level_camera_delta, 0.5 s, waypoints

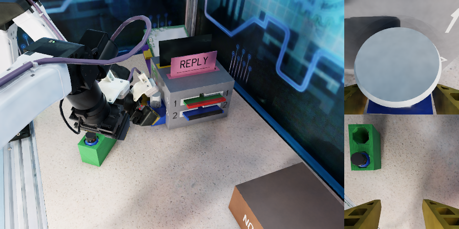R -125 460 446, 11 94 32, 95 -1 -31, 43. L -40 612 691, 78 56 28, 34 0 -94, 68. Camera 658, 2 67 74, 100 -3 0

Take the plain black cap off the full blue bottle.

R500500500500500500501 L477468491500501499501
